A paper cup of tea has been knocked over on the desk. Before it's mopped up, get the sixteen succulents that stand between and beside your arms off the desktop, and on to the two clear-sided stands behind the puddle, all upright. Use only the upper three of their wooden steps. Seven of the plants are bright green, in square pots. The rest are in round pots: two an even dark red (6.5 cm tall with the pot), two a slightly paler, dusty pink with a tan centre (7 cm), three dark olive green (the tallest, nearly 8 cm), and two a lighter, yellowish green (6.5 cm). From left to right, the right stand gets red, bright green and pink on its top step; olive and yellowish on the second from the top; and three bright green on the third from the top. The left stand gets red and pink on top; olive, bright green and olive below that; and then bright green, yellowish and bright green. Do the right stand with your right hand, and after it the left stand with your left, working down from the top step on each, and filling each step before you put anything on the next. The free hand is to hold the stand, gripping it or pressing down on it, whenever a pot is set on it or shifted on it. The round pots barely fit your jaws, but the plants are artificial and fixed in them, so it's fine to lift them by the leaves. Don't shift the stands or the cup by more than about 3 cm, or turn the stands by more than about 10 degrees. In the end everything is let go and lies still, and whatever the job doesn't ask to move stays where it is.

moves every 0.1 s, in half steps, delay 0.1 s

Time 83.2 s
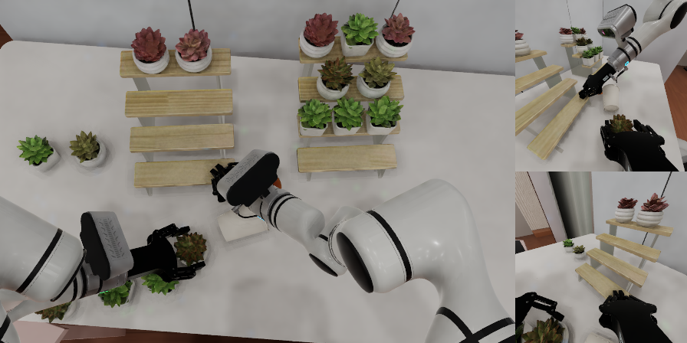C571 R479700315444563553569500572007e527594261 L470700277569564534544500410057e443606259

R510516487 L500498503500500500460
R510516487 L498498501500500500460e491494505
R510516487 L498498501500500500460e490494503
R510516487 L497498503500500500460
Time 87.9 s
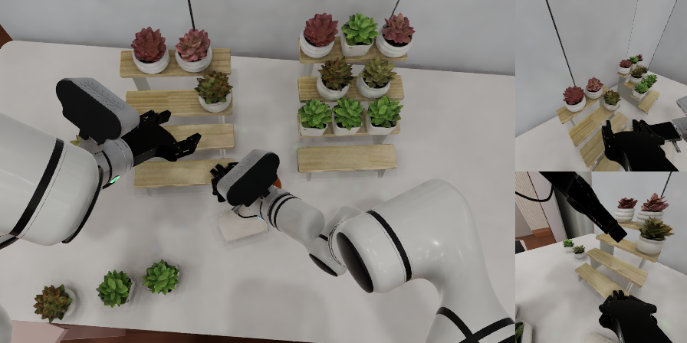C571 R479700315444563553569500572007e527594261 L465666318547567558576502435060e457568265

R510516487 L441542409491558502500
R510516487 L443538415494558502500e419566502
R510516487 L442538416495558504500e425566494
R510516487 L451540411495558504500
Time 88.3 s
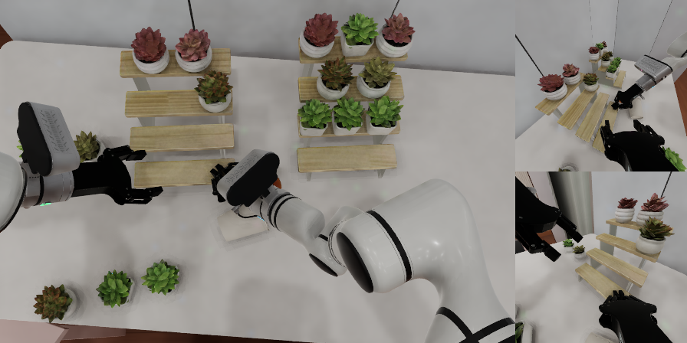C571 R479700315444563553569500572007e527594261 L453673301564570530541502409063e438580268

R510516487 L444538412495558507500
R510516487 L435540408498558507500
R510516487 L433542405499558506500
R510516487 L428546399497552505500
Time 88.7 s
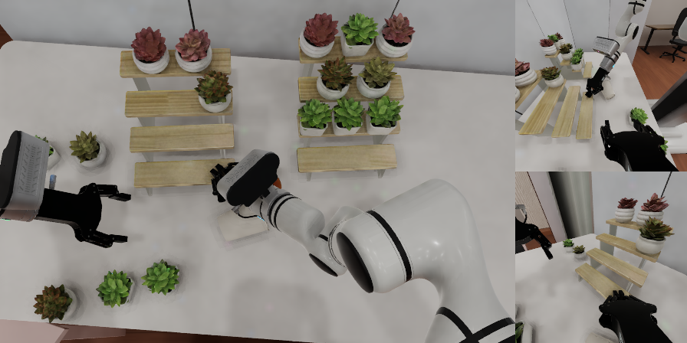C571 R479700315444563553569500572007e527594261 L441681283567574499497502400063e425591264

R510516487 L428546399499546506500
R510516487 L438538414498530504500
R510516487 L454530434497514503500
R510516487 L474514465
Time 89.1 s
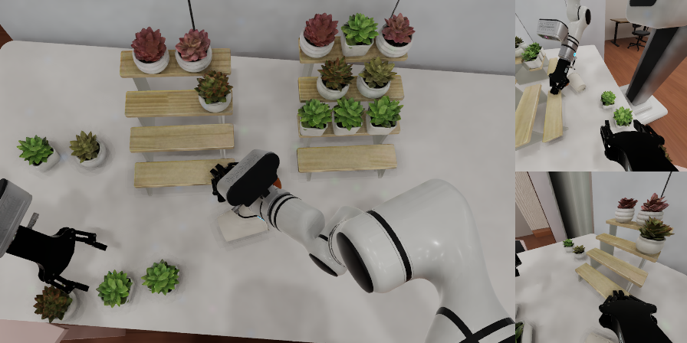C571 R479700315444563553569500572007e527594261 L428690264562576480468501405063e415598258

R510516487 L490504488
R510516487
R510516487
R510516487
R510516487
R510516487
R510516487
R510516487 L518516493
R510516487 L540534486
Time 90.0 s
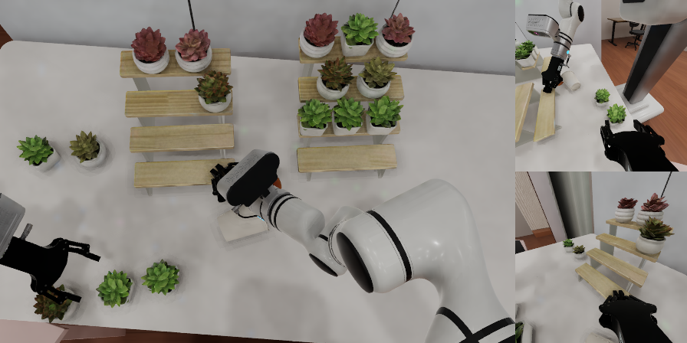C571 R479700315444563553569500572007e527594261 L427692262561577479468500405063e414600257

R510516487 L551538484
R510516487 L550536485
R510516487 L535528489
R510516487 L526520491
